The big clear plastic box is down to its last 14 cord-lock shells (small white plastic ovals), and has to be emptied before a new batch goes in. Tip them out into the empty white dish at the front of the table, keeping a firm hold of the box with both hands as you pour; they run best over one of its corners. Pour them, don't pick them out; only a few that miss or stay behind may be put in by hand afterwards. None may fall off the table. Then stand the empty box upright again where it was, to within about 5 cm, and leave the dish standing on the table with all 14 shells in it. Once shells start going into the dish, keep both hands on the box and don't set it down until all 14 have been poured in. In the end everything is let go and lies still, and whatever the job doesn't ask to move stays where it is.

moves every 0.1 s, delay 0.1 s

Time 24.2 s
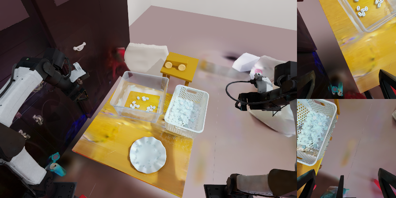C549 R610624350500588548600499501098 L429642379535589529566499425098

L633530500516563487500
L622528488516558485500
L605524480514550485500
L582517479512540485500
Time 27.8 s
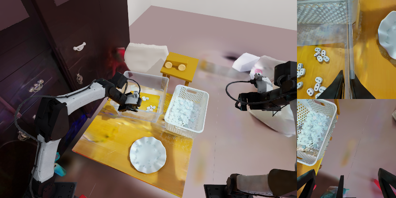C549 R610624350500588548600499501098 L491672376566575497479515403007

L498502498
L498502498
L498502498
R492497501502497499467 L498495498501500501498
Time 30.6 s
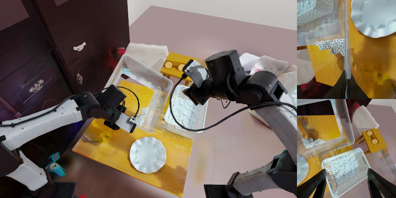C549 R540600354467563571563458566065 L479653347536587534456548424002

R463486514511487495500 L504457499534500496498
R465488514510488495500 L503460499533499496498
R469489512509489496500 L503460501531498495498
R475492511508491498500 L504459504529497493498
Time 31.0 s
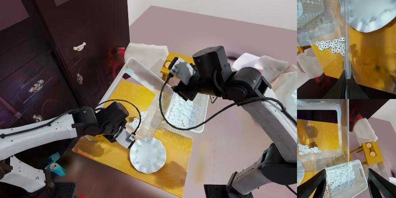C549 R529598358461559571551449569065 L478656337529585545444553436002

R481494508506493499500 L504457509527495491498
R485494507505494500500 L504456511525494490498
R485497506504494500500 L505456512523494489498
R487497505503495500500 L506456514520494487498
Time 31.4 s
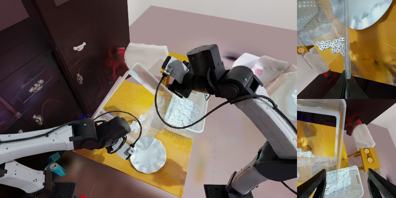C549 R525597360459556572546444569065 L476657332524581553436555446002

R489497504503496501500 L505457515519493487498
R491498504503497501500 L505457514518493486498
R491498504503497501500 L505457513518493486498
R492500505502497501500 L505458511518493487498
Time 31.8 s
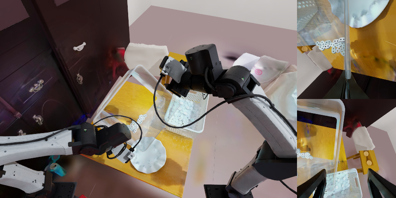C549 R523597361457555572544443569065 L476657330522579558434556450002

R492502504 L505459512518493487498
R494503504 L504459514516493487498
R495503503 L503460517515493486498
R495503503 L503460519513492486498
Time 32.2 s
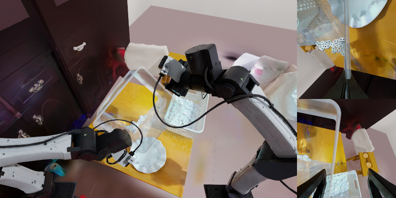C549 R522596361456554572543442569065 L476657328522576561433557453002

R496502503 L504460519513493485498
R496503503 L505459518513493485498
R496503503 L505459518513493485498
R497503502 L506462518512493486498
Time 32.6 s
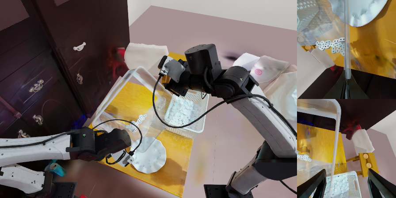C549 R522597361455553572542442570065 L476655328523575562434558453002

R498501502 L507469516511494488498
L508479512508496492498
L507486508505497495498
L506490505503499496498
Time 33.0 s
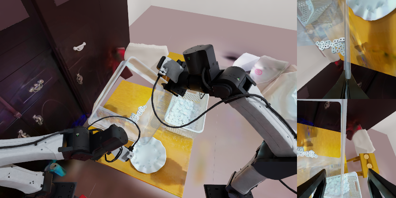C549 R521597362455554571542442570065 L476649331526567569441568456002

L504494503
L502499501
hold
L499503500
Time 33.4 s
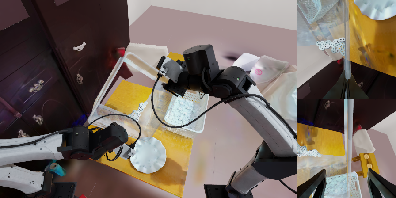C549 R521597362455554571542442570065 L477646332527565571444571457002

L499503500
L499503499
L500503499
L500503499
L500503499
L500502499
L500503499
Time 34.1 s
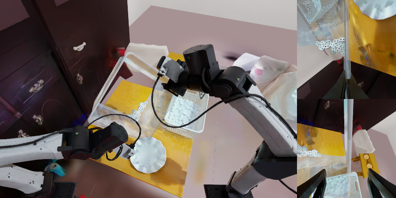C549 R521597362455553571542442570065 L477646332527565571444571457002

L500502499
L500502499
R498506505 L500502499
R496511511 L500502499
R493518519 L500502499
R491524526500500501500 L500502499
R490525526 L500502499
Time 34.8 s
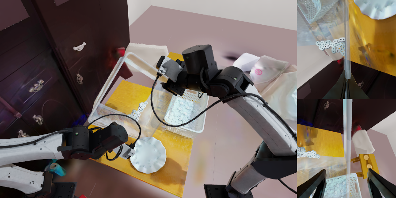C549 R520599365455553572542442570065 L477646332527565571443571458002

R489521524 L500502499
R490512518 L500502499
R492507514502499502500
R496505508501499502460
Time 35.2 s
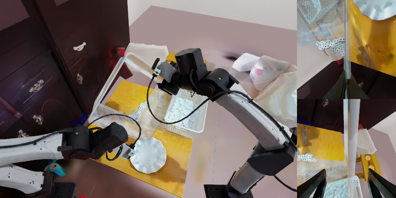C549 R517605371455554571543443570065 L477646332527565571443571457002

R498505505500499501460
R499505503500500500460
R499505503500500500474
R499505502500500500485
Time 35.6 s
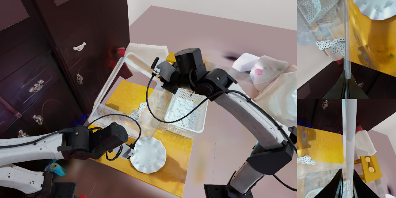C549 R516605372454552572543443570008 L477646332528565571443571457002

R499506502
R500505501
R501503501
R502506498502500500498 L502504501503500500498
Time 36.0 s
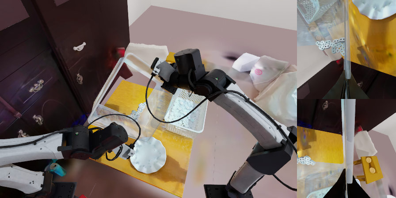C549 R516606373453552571544444570002 L477647332526566571443570457002

R503510496503500500498 L502508503505501500498
R505516492506501501498 L501516505508501501498
R508515489509501502498 L502519506511501501498
R510516483514502503498 L502523507515501503498
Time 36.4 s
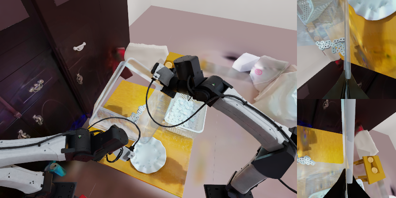C549 R516613372452551572545444569002 L476653332526566571441569457002

R510515480518501504498 L502525508519501503498
R511512477520501504498 L503523507521500503498
R510508477521500503498 L503519507522499503498
R509499478520500503498 L503509505521498502498
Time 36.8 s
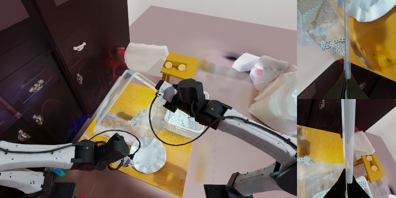C549 R520624366453539579551440561002 L476665332525559577436569468002

R508493479519499502498 L503502504520498502498
R507488481516499501498 L503495502517498501498
R506487484513499501498 L503492501514498501498
R505488485511499500498 L503491499512498500498
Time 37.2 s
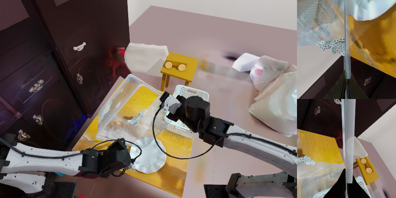C549 R523626359451525584555434551002 L477669332523548585432570478002

R505491486509499500498 L502492498511499500498
R505494485508499500498 L502494496510499500498
R505495486508499500498 L503495495509499500498
R505496485507499500498 L503495495509499500498
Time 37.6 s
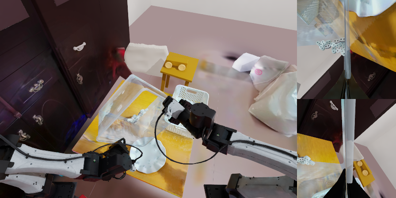C549 R525625356451517585557432546002 L477669332522542588430570484002

R505496485507499499498 L503496494508499500498
R505496485507500499498 L503496494508499500498
R505497485507499499498 L503497494508499500498
R505498485507500500498 L502497494508499500498
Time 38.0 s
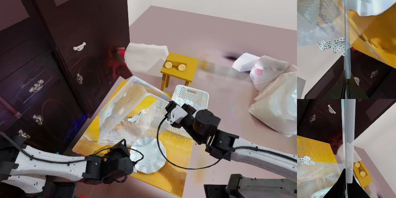C549 R527624352451511586559431542002 L478669331521537590428569488002

R504499486507500500498 L502497494508499500498
R504499486507500500498 L502498494508499500498
R504498486507499499498 L503497494508499500498
R504499485507500499498 L503497494508499500498
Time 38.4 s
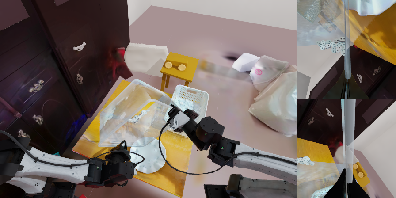C549 R529625348451505587560430538002 L479669329520533592427567492002

R504499485507500499498 L502497493508499500498
R502499489505500499498 L501497494506499499498
R502499491505500499498 L502498495506500499498
R502500491504500499498 L502498495506500499498
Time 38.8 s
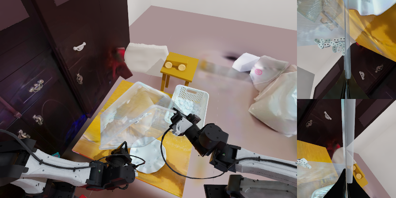C549 R530625345451499587562429534002 L479669328519528594425566495002

R503501490504499499498 L502499494505500499498
R503501490504500499498 L503498493505500499498
R503501490504499499498 L502498493506500500498
R503501490504499499498 L502499493506499500498
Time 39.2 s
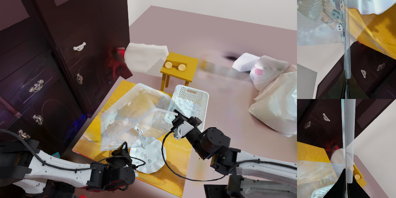C549 R531625343451496587563429532002 L480669328519526595425566498002

R501501492503499498498 L502499494504500499498
R500501494 L501499495503500499498
R499500496 L500498495
R499501497 L500499495
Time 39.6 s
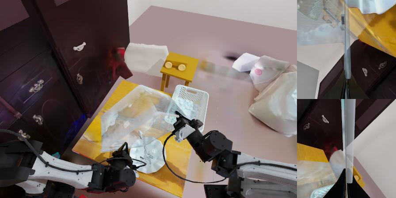C549 R532625341451492587563429530002 L480669327519522596424565500002

R499502497 L500499495
R500503498 L500500496
R500503499 L500500496
R500504500 L500501498
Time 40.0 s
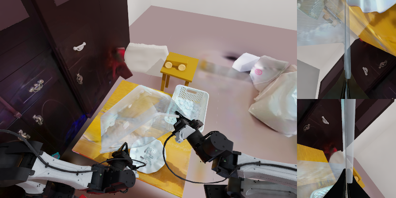C549 R532625340450491586563428529002 L480669327519521596424565501003

R500504500 L501501498
R500504500
R500504501
R500504501
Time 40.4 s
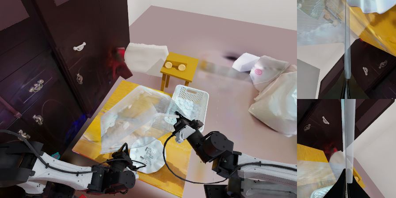C549 R532625340450492586563428530002 L480669326519521596425566501003

R500503501
R499503500
R500499500 L500496500
R500494501 L500491500
R500487501500501499540 L500484501
R499479501500501499540 L499477501
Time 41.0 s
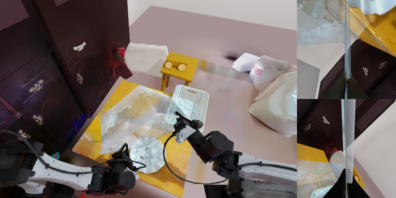C549 R532625340449493586561427530008 L480669326520521596425566501003

R500477500500500502540 L498475505498499499497
R501471500502500507524 L497476509496497497497
R503471498502500510517 L495481514492496496497
R503471497503500510506 L494485516488495495497
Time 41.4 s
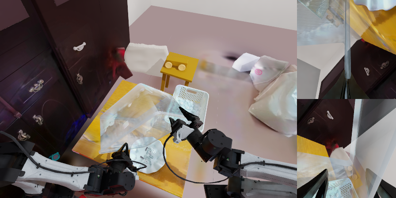C549 R531626340449500586554422532061 L481664324522521595426567502003

R503467497503500511500 L491486521484495494497
R503463496504500512500 L489485523481494492498
R503462495503500513500 L489484525478494489498
R503464494503500512500 L490483527476494487498
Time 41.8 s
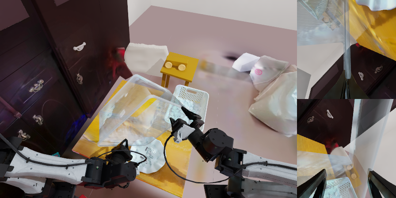C549 R532624340450500587554422531064 L480661328520533592430571490002

R503465493503499512500 L491483528475495486498
R503464493503500512500 L493486527474496487498
R504463494503500512500 L495488525474498488498
R504462494503500512500 L498488524473499489498
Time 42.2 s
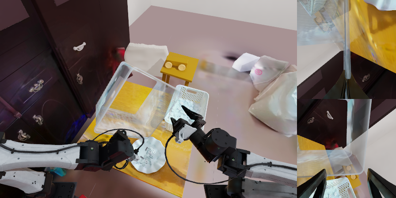C549 R532622338449500586553422532064 L479657337521550584443576469002

R505465495503500512500 L499487523473500489498
R504467495503500512500 L500484523472500488498
R503470496503501512500 L502485524472500488498
R502471497503501512500 L504489523472501489498
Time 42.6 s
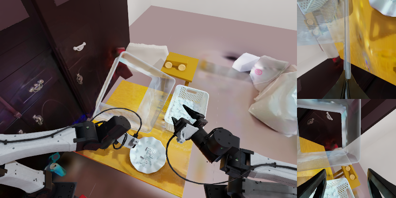C549 R533620337449500586553421532064 L478653346525565571454573449002

R503471498503501513500 L505495522471502491498
R503471499503500513500 L505497519470503491498
R502471499503500513500 L506496518470503490498
R502473498502500512500 L506493517471504489498
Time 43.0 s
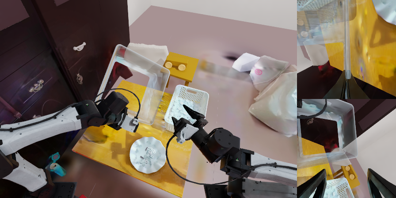C549 R533619337449499586554422531064 L479651355530578554464562430002

R502479499502500510500 L507492517472504488498
R502487499501500507500 L507492516472505487498
R501495499500500504500 L508494514472505485498
L508495513472505484498
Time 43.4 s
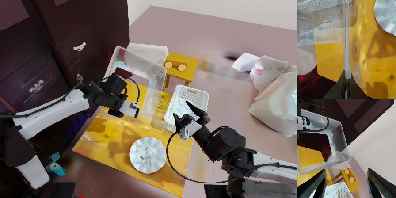C549 R533613337450493586561427530064 L481651364538586535472547416002

L510496511472506482498
L512496511473506481498
L515499510475506480498
L516500507479506481498
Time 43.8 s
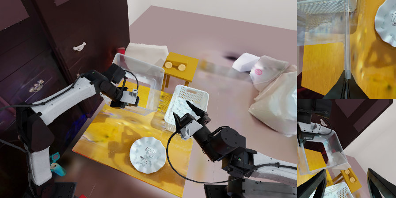C549 R534612337450493586562428530064 L483654372547587516479529407002

L515498503482507482498
L513495500487507484498
L511491499491507485498
L509489500494506487498
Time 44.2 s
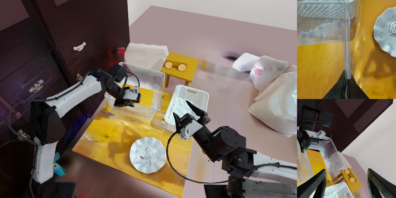C549 R533612337450493586562428530064 L487660374554584504481516403002

L508488502496505487498
L508490504497505488498
L508490505497505488498
L508492505497506488498
